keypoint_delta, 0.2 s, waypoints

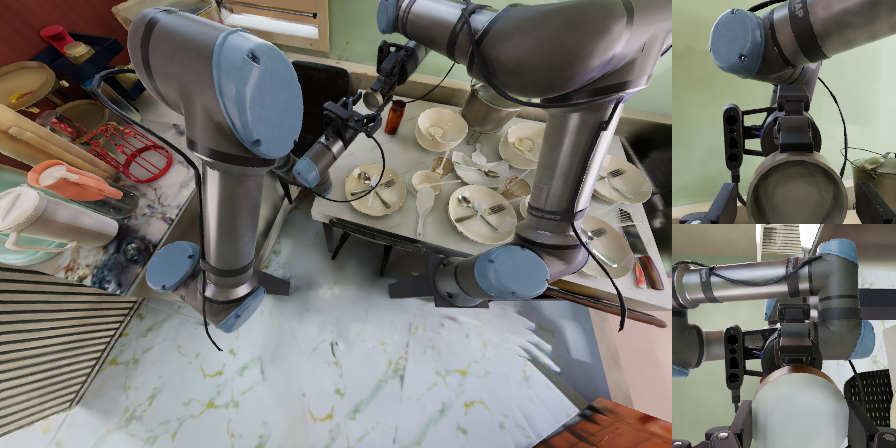R 110 381 564, -63 17 -75, 11 99 13, 62. L 102 381 556, 64 -17 75, 76 0 -65, 79. Camera 648, -1 92 38, 100 1 0

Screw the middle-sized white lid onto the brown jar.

R502498503502514501499487498 L492502491504501497497501503
